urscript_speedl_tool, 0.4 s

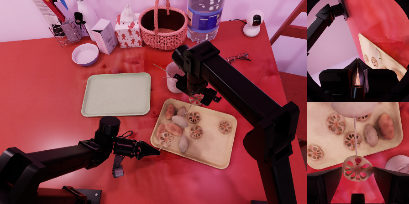R 95 646 372, 8 99 8, -77 1 64, 56. L -49 681 186, 94 31 -12, -26 91 33, 1. Camera 778, -8 87 49, 100 9 0

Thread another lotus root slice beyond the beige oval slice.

speedl(in_tool([0.032, -0.003, 0.001, 0.00, 0.00, 0.01]), a=5) # right
rq_move(105) # right
speedl(in_tool([0.000, 0.000, 0.000, 0.00, 0.00, 0.00]), a=5) # left
rq_move(255) # left
